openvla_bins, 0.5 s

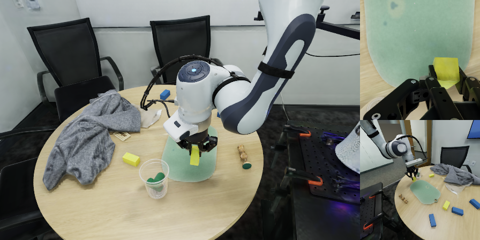R 53 108 732, 7 62 78, 98 11 -17, 29. Camera 651, -3 -77 -64

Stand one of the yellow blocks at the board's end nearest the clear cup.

144 136 122 196 134 114 0
